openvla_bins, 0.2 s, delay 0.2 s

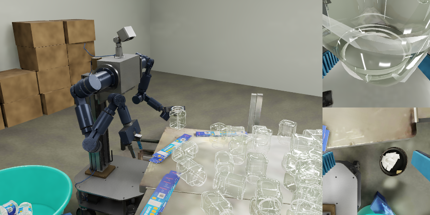R -133 243 1570, 28 92 27, -30 35 -89, 92. L 118 10 2124, 13 -4 -99, 99 -5 13, 84. Camera 909, 0 -94 -34

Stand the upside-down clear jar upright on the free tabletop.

128 128 128 128 128 128 254 128 133 130 127 128 129 121
